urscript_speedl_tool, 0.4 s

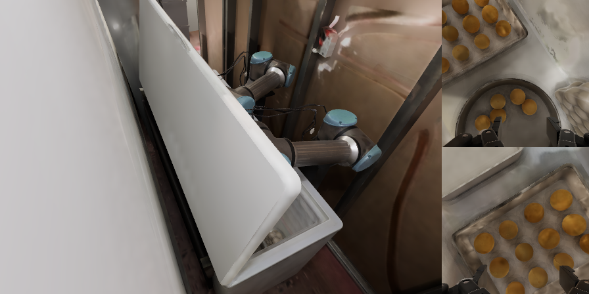R -24 1295 747, -6 100 3, 99 6 -11, 88. L 132 1238 500, 12 98 15, 99 -11 -12, 58. Camera 1471, 0 75 66, 100 0 0

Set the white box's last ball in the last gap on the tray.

speedl(in_tool([-0.068, 0.037, -0.123, -0.10, -0.02, 0.00]), a=5) # right
rq_move(0) # right
speedl(in_tool([0.000, 0.000, 0.000, 0.00, 0.00, 0.00]), a=5) # left
rq_move(85) # left
